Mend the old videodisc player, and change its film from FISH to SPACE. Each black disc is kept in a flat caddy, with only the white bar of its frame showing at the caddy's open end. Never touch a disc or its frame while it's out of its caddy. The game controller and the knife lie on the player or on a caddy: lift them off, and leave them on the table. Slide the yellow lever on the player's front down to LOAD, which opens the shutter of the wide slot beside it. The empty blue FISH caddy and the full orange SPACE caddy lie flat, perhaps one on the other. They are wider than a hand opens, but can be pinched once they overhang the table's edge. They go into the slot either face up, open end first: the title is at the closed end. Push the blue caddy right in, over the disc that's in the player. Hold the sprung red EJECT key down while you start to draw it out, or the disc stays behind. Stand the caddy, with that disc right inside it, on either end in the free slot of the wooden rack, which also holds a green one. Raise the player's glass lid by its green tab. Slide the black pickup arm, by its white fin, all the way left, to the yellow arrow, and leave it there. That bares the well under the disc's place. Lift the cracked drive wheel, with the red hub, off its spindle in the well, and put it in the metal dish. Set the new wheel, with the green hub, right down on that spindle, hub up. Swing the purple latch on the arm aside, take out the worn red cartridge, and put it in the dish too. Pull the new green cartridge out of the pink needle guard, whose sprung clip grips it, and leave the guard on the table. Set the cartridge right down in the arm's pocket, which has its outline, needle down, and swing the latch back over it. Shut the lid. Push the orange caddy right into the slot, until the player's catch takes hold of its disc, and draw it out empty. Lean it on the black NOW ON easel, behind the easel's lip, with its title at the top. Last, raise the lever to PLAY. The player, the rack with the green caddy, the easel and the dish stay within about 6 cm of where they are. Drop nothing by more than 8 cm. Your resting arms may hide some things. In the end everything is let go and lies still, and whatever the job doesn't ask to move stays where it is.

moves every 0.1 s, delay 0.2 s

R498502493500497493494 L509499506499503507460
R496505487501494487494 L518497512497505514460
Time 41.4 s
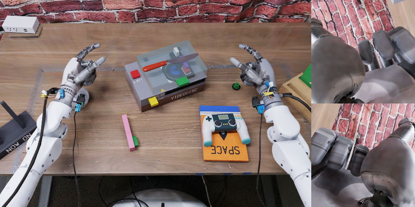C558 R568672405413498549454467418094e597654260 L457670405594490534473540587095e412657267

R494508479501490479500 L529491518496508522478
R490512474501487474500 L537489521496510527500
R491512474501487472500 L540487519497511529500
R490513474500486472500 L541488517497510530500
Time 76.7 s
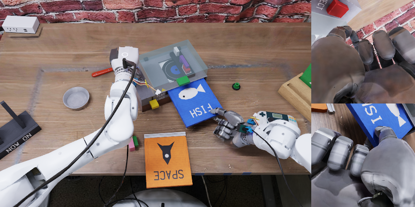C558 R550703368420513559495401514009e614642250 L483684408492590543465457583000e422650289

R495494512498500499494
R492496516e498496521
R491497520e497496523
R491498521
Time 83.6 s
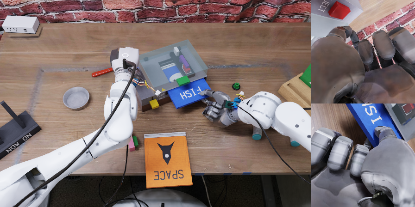C558 R542701386420515558493402517008e614632272 L483685407493590542466458584000e421650289

R500502499
R500502499
R500502499
R501502499
R503500495 L497494496499505504540
R505499491 L494489492499511509540
R507499486 L500480490499518514540
R508499484 L510477486497523518528
R510499479 L522475485498525519518
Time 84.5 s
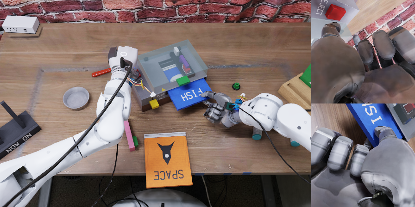C558 R544701382420516558493402517008e616631270 L482682405488590541483457589045e414644289

R511498475 L530476485499525519506
R512498471 L538483483498525519500
R513498470 L540485484498524520500
R513498469 L543489483499525520500
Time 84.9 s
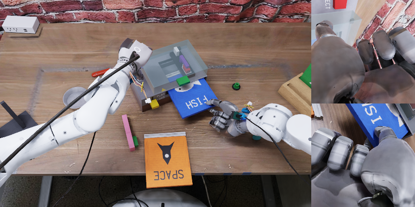C558 R548701373420516558493402518008e621625263 L492674398479587544526462589061e405633295

R512498469 L546491482500525519500
R512498469 L545497481500525519500
R511497469 L545499481500525520500
R501502476501491499494e504490488 L543505483500524520500
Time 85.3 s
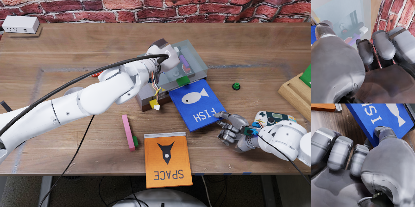C558 R554702360421517559493402518008e626617256 L510672390472581552564475573061e410623304

R491505485502482499494e499508495 L542508486500524520500
R491502499504476498494 L530514493500519516500
R496497509506472496494 L521515501501514513500e528490515
R500487518507471494494 L507512503500507507500
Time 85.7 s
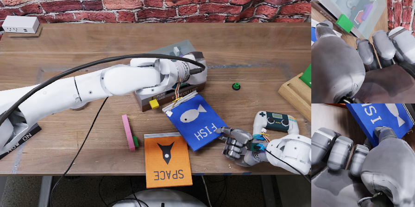C558 R552706349410519539486402515008e627615254 L527674383471573562588494547061e420617313

R506481522508473493494 L503504501499502502500
R516473530509474491494e490507531 L499500502
R522469534510474489494e489501534
R533462542510478488494
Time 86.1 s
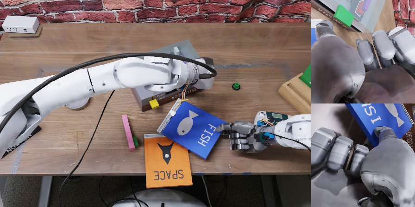C558 R555704353405530500470405498008e624618264 L528677384470571564590500543061e426615316

R539459544510480486494
R542459540509482485494
R541459536508484485494
R542458532507487485494
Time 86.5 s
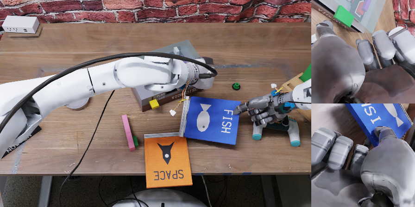C558 R572693367417551477454415476008e621613276 L528677384470571564591500542061e426615316

R543457530506489484494
R543455527506490483494
R542454526505490482494
R543455523504491480494
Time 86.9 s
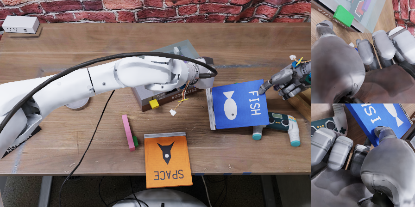C558 R592678378437572469439430461008e620603283 L528677384470571564591500542061e426615316

R545456523504492478494
R545461521503493475494
R545465519502494472494
R541474516500495471494
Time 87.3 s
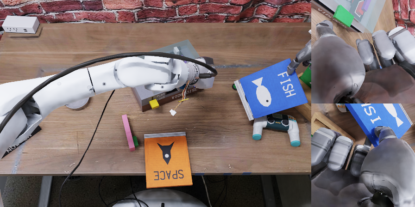C558 R612663386469589467425455452008e618594289 L528677384470571564591500542062e426615316

R539481515500497471494
R534492512499498471494
R532499510499499470494
R522506506498500475494
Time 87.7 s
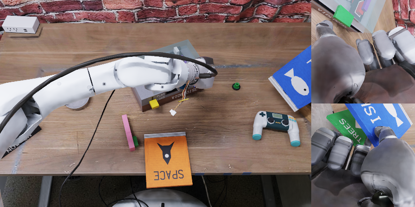C558 R630656392510594466415491448008e613591296 L528677384470571564591500542062e426615316

R516509502498501481494e482500517
R508504500499501490494e490496510
R504497501500500496494
R501495502
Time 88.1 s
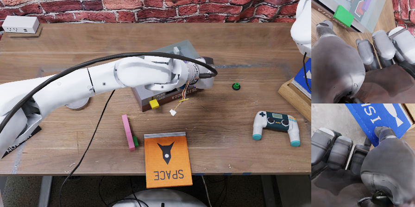C558 R636659393535586463416513448008e608591301 L528677384470571564591500542062e426615316

R499495503
R498496503
R498496503
R498497502
R498497502
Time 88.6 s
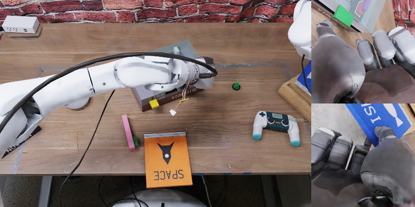C558 R637659393536586464416513448008e608591302 L528677384470571564591500542062e426615316

R499498501
hold
hold
hold
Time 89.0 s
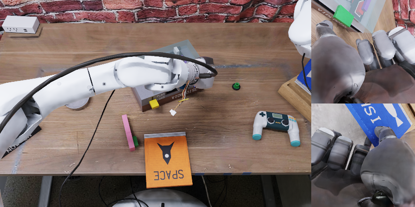C558 R637658394536586464416513448008e607591302 L528677384470571564591500542062e426615316

R498506501499502503494 L497507506
R497511502499504506494 L494513512501501500500
R499513502499503504494 L491519516
R501512501 L490522515
R499512499500500499494 L491519513
R499513498 L493515510
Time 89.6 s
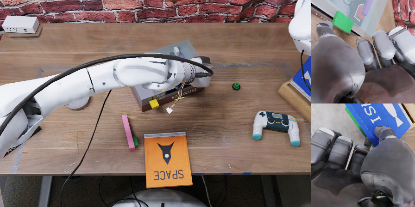C558 R636662395530587462414508451008e605592304 L526682389471570565591499541062e426615316

R499514499500500498494e496502503 L496509505
R498516499e494502504 L498504501
R499515498500500497494 L500502499
R499517497501501497494
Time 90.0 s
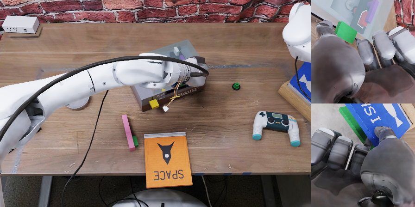C558 R634667395531587462414510450008e604594305 L525686392471571564591500542062e427616316

R499517497
R500515498
R501511499
R500510499500500499494
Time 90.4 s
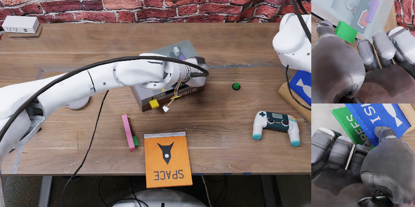C558 R634672394533587463414512451008e602597306 L525686392471571564591500542062e427616316

R500507499
R500504499
R501503498
R501503498
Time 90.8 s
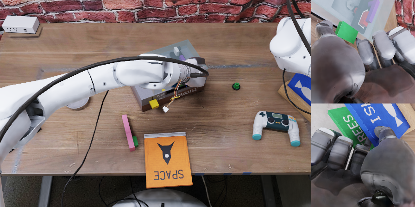C558 R634674395534587463414513451008e602599306 L525686392470571564591500542062e427616316

R501502498
R501502498
R500502498
R500502499
R500502499
R500502499
R500502499
R500502499
R500502499
R500501499500500500527 L500500500500500500470
R499500500500500500527 L500500500500500500470
R499500500499500500519 L500500500500500500488
R499496503
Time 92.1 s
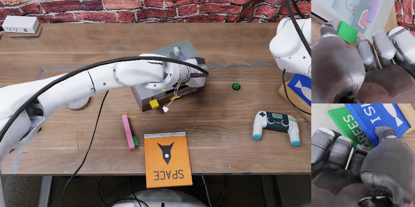C558 R634676394534586463414513451028e602599306 L524686392470571564591500542039e427616316

R498481505
R497467506
R483462521504493504500 L499487503503500501507
R470466531506486509500 L498474506505500502500
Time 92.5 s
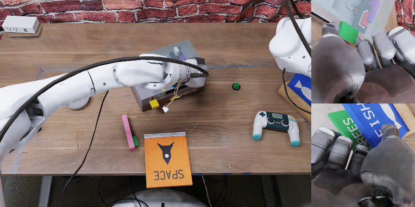C558 R633671394534586461414512451030e602597306 L524686392470571564591500542039e427616316

R454488533506479512500 L496461511508500503500
R445507532506476513500 L494455515509500503500
R441528521505476513500 L492454520509500504500
R445533515505478513500 L490455524509500504500
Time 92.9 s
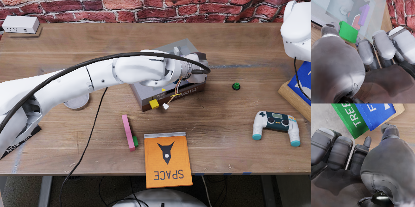C558 R618668405529592475428504431030e607595302 L523677394468564570591500542039e426612317

R449538509505480512500 L488458529509499504500
R451540506505481511500 L486459532510499503500
R455545501505483510500 L484461538510499503500
R458548498505484510500 L482463541510498503500
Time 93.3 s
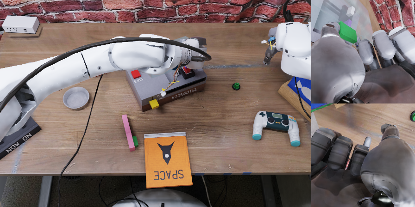C558 R597684409518598488451499413030e610603297 L520664402466555576591501540039e425606319

R468543497504488508500 L480468544511498503500
R478536497503491506500 L481474543510498503500
R489516502503496503500 L481483541509499504500
R497502503 L482488541509499504500
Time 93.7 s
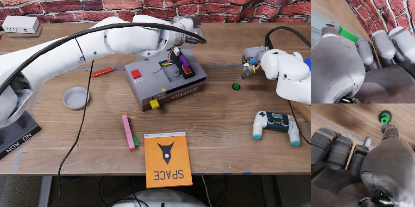C558 R582703408508600496469499405030e611611294 L514653417463543582591500541039e426601320

R501493506 L483493537507499503500
R500493506 L485497533506499503500
R500493505 L491499519504499502500
R500493505 L497499506
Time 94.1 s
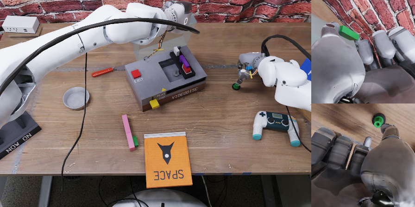C558 R582705407508600496469499405030e610613294 L507650432461532586591500541039e429599321

R500495504
R500497503
R500498501
hold
